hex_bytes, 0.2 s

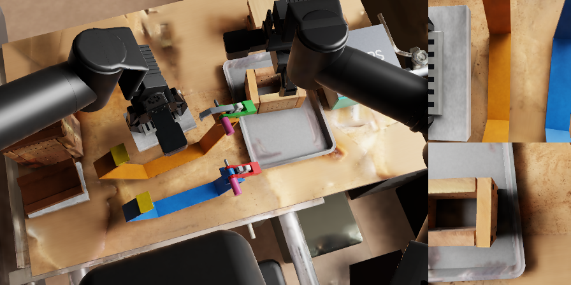R 142 819 427, 0 100 0, -16 0 99, 105. L -118 828 324, 1 100 1, -91 1 -42, 83. Camera 932, 0 95 31, 100 0 0

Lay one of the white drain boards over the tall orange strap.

7F98077F57FB7FA7FE0368698209D17E880882A9CA
